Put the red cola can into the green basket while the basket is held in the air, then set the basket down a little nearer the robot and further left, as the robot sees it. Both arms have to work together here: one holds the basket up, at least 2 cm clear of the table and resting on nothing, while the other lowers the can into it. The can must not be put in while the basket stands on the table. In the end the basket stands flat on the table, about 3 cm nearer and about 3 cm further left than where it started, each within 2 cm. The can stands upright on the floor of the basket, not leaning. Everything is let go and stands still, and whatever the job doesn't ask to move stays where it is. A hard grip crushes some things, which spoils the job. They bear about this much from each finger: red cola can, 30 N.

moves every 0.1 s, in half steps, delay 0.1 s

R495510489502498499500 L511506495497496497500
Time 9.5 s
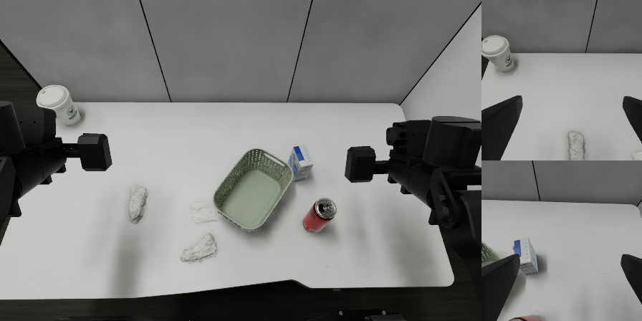C563 R572627322498566575600500503086 L422622326500564577600501500086

R489520479503496501500 L525512492491492495500
R478546451507490501500 L555530482481482486500
R469564429510484503500 L578540474475474480500
R462580412512480502500 L600552465468468474500
R459582405514480503500 L608554462465464473500
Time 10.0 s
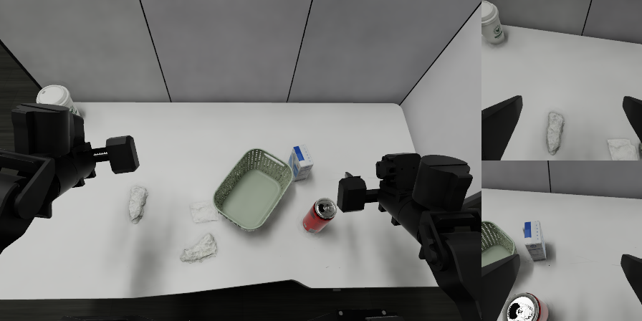C563 R566639308489561578599501513086 L437629321496577564598491517086

R460580408514482503500 L611558461463464472500
R463574416513484501500 L611558461463464472500
R474552442509488501500 L611558461463464472500
R485534463505492502500 L614556462463464472500
R495512483 L612556463463464472500
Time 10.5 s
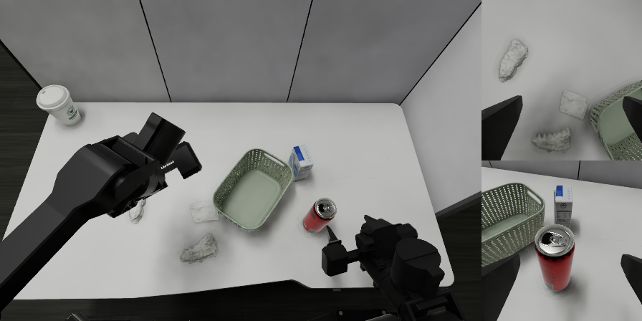C563 R559655290478553582597500526086 L468646309499595532581482555086

R498504494 L614556462463464472500
L607552465466466475500
L597546469469468476500
L567532479478478483500
L544520486487486488500
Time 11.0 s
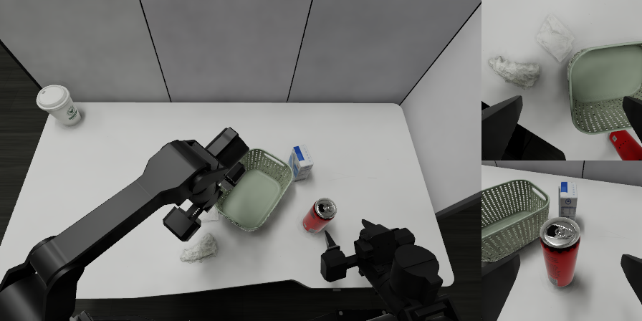C563 R558655289477553582596500527086 L490657302510599509561487578086

L519506494495494493500
L506500498
L500498500
hold
hold
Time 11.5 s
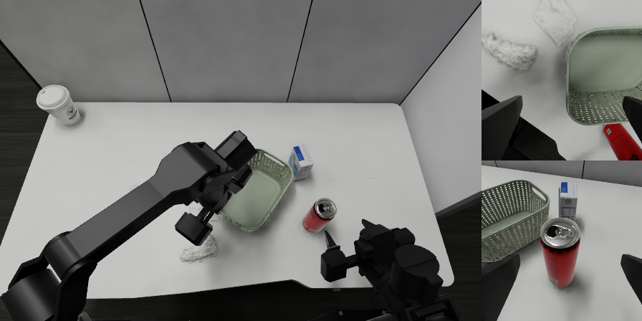C563 R558655289477553582596500527086 L492658301512599508559487580086

R492510507 L504510500499502498460
R485516517500498500500 L506522500497502497460
R479536539501496497500 L513548501495502493469
R476554557 L517572499493502492491
R477556559 L522584500492502490508
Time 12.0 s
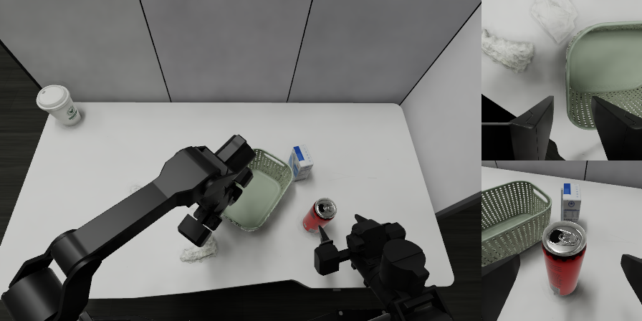C563 R554661296476552582596499529086 L494667301516599505559487579042

R483546554 L522586500491502489500
R490534539500498500500 L517570499494502490500
R492526527 L513554499495502493500
R495514513 L508536499496500495500
R500504504 L507528501
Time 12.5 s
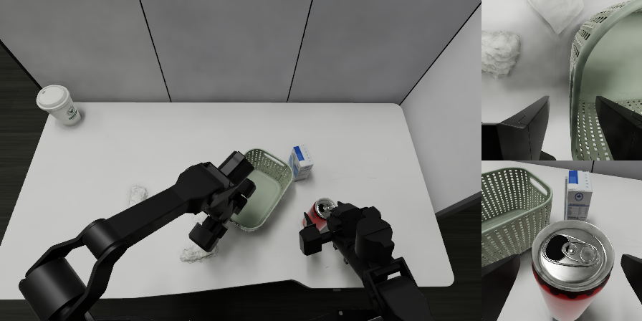C563 R552670305475553581595499530086 L497683300523597499559487580039

L503514501
L500506500
hold
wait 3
R500500500500500500495 L500500500500502500495
R500500500500500500495 L500500500500502500495
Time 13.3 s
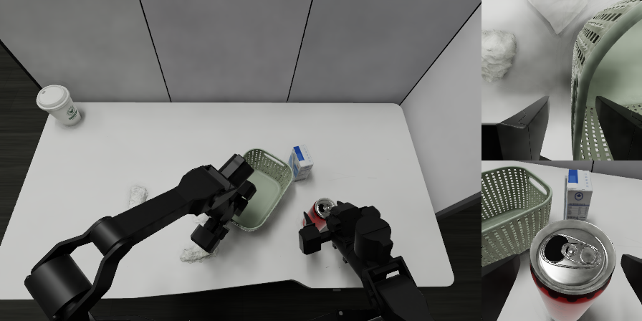C563 R552670305475553581596499529083 L498685300523597499559487580038

R500500500500500500490 L501500502500500500490
R500500500500500500490 L500498500500500500490
R500500500500500500490 L500498500500500500495
R500500500500500500490 L500500500500500500491
R500500500500500500490 L500500500500500500490
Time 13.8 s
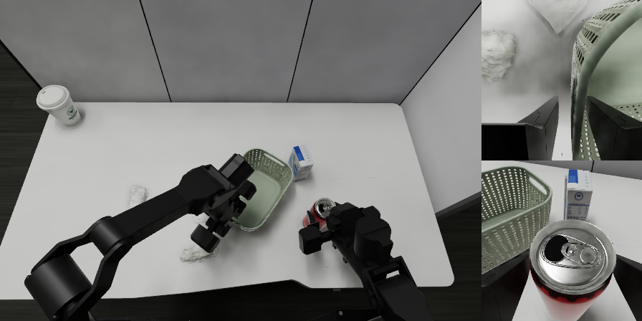C563 R552670305475553581596499529058 L498685300523597499559487580015

R500500500500500500490 L500500500500500500493
R500500500500500500490 L500500500500500500495
R500500500500500500490 L500500500500500500495
R500500500500500500490
R500500500500500500490
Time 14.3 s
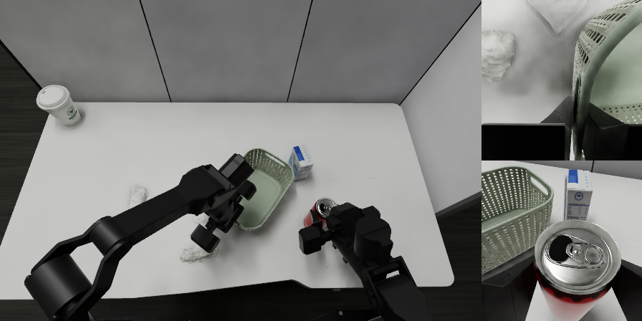C563 R552670305475553581596499529051 L498685301523597499559487580002

R500500500500500500495 L500500500500500500496
R500500500500500500495
R500500500500500500495
R500500500500500500505 L500500500500500500505
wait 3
R500488500 L499492498
R500474500 L498484496
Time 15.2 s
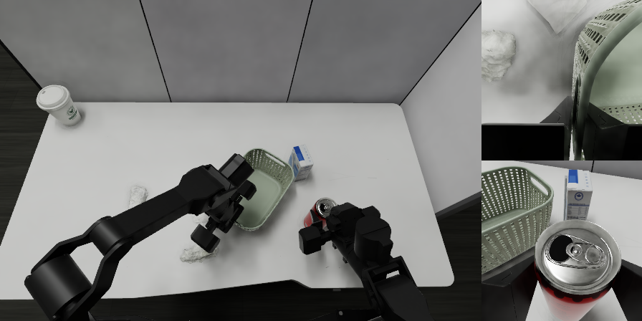C563 R552669305476553581596499529051 L498684300523597499559487580002

R500438500 L491470484499498498500
R500412500 L487456473
R498388501 L483454464
R498378501 L481458460
R480378508 L485472469
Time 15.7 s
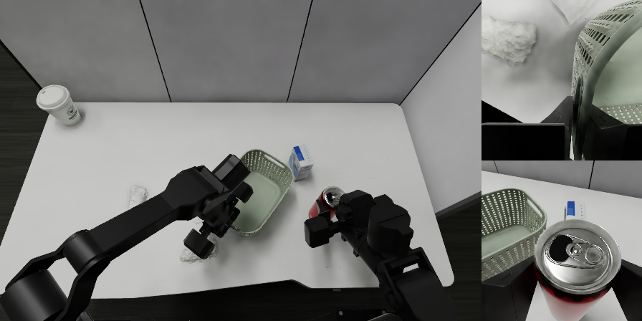C563 R551647306475553581595499530051 L495675294524597498559487580002

R461388516 L489482479
R428416530499474503500 L495492489
R406440539499448503500 L498496496
R386472543500438500500
R383486546502444499500
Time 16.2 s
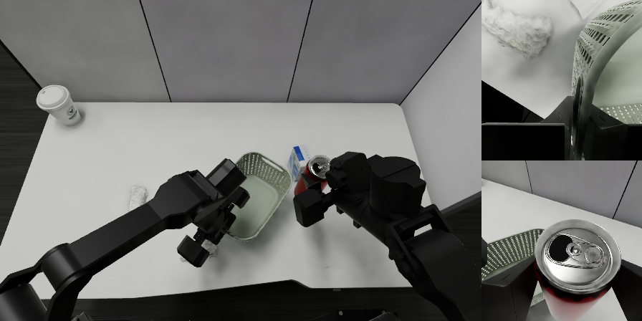C563 R533628313453553570583500555051 L493672291524597498559487580002

R393500544500454500500
R403498538501458502500
R431498526501470502500
R457500517500482500500
R481500508500492500500
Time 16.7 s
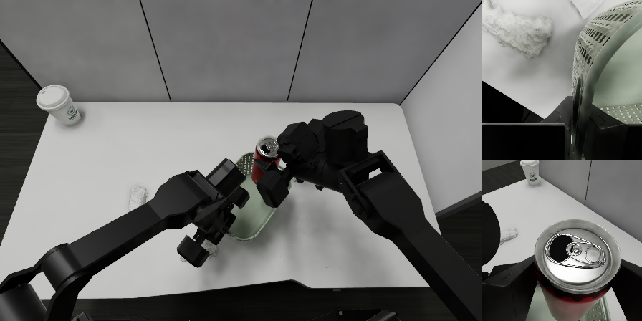C563 R512628322434553553563502577051 L493672291524597498559487580002

R494500502
hold
hold
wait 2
R499514498
R500528500
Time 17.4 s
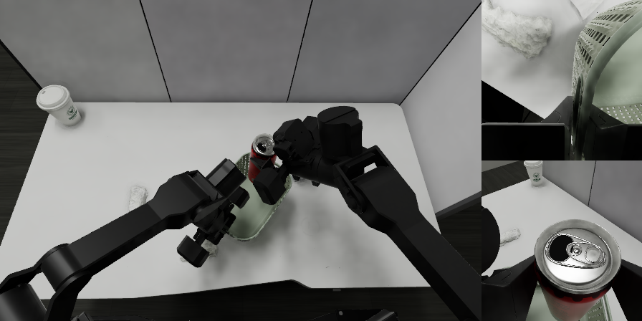C563 R512629322433553552562502578051 L493672291524597498559487580002

R499558498
R499580498
R497590499
R498588501
R500566500
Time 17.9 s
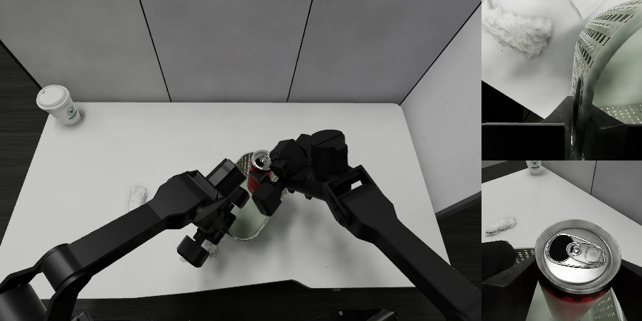C563 R512648322433553552562502578051 L493672291524597498559487580002

R499546498
R500530500
R500526500
R499514498
R500504500
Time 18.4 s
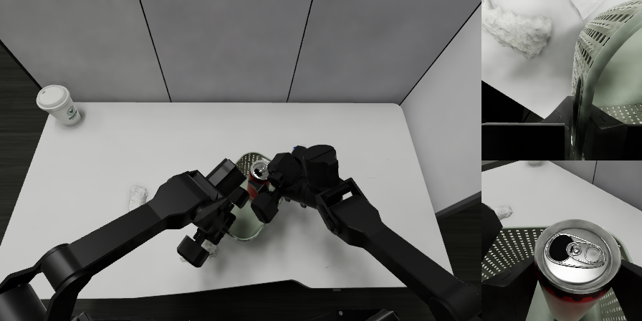C563 R512656321433553552562502578051 L493672291524597498559487580002

hold
hold
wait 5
R501502502500500500525
R500500500500500500525
R500500500500500500516
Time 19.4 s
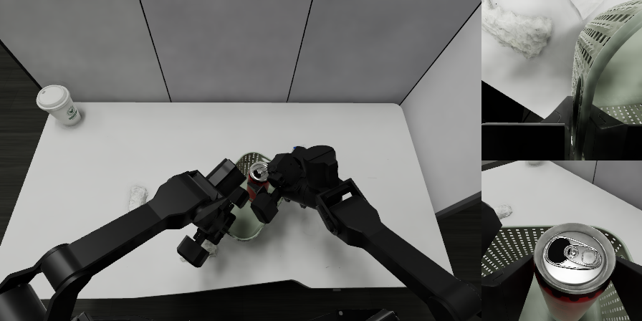C563 R512656321433553552562502578079 L493672291524597498559487580002

hold
hold
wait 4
R510492492500502500500
R520482485500504500500
R543462467500508500500
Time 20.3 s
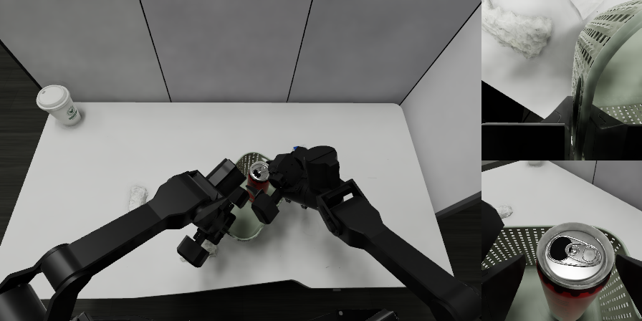C563 R513654320433553553563502578077 L493672291524597498559487580001

R560444452500512500500
R569436446500514500500
R569438446500514500500
R551454460500510500500 L504506498500496500500
R532470472 L505512496498492501500
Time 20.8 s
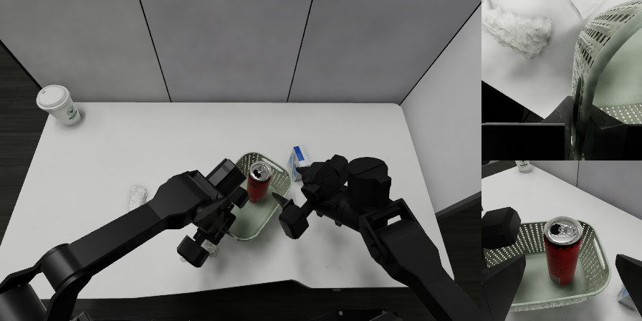C563 R528639309440552560571501570077 L493672291524597499558487580001

R514488488 L512526493500484500500
R505494496 L518536491501478502500
L518540491501474502500
L516538491498474501500
L510532494498484501500
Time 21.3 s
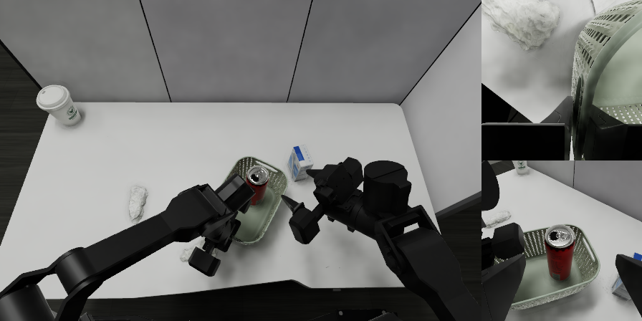C563 R530638307440552560571502570077 L497680289523597503543487589001

L507526497500492500500
L504518498
L502516499
L499510498
L499504498
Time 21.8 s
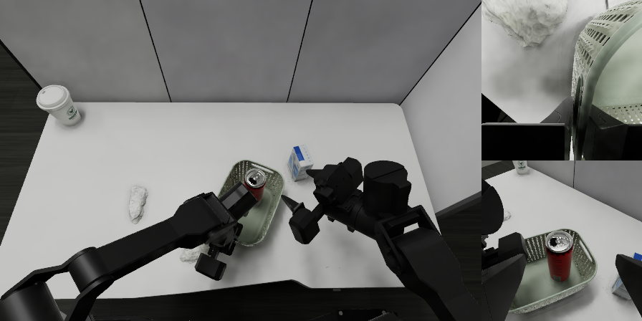C563 R530638307440552560571502570077 L498684289523597505540486591001

hold
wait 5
L500502500498500501539
L500502500498500501539
L500500500500500500528
L501498502502500499506
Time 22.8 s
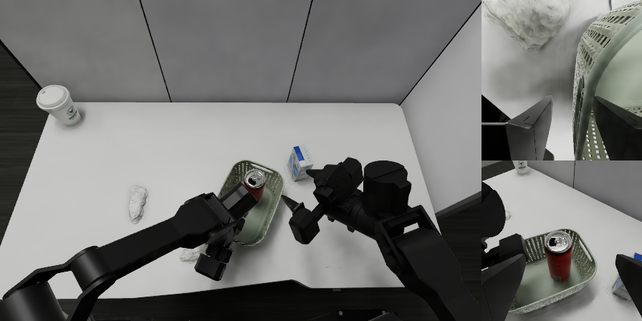C563 R530638307440552560571502570077 L498685288522597504540487591043

hold
hold
hold
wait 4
L497486499
L492472497
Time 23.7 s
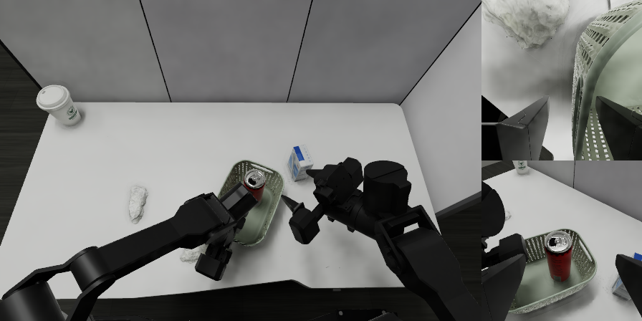C563 R530638307440552560571502570077 L498684288523597504540487591039

L485442495
L478420494
L475408493
L473410492
L481432495
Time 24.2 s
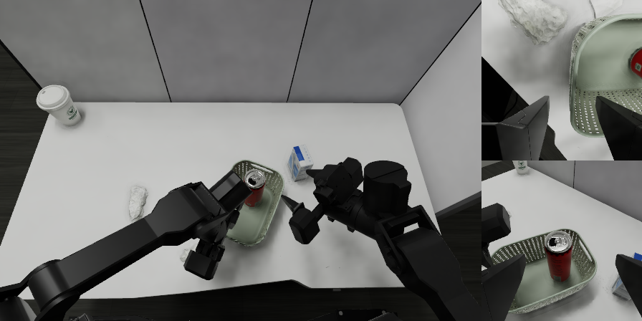C563 R530638307440552560571502570077 L493665288522597505539486591039

L488454496
L496480500
L500492500
hold
hold
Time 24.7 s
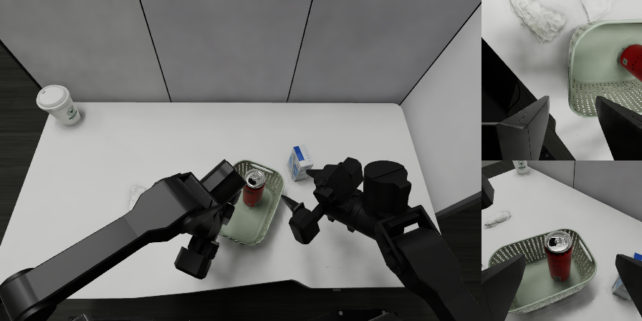C563 R530638307440552560571502570077 L492659287523597505539486591039

hold
hold
hold
hold
hold
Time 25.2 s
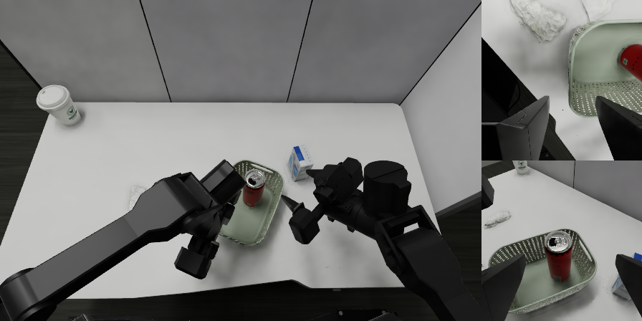C563 R530638307440552560571502570077 L492659287523597505539486591039

hold
hold
hold
hold
hold
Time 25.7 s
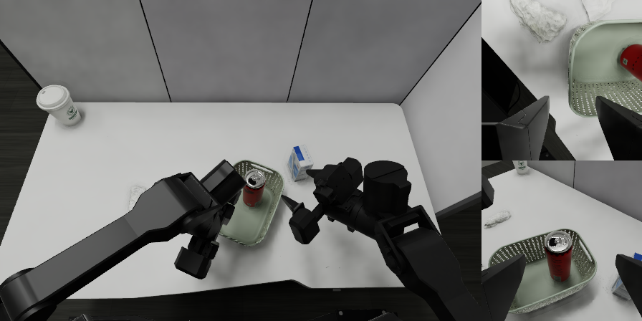C563 R530638307440552560571502570077 L492659287523597505539486591039

hold
hold
hold
hold
hold
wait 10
done
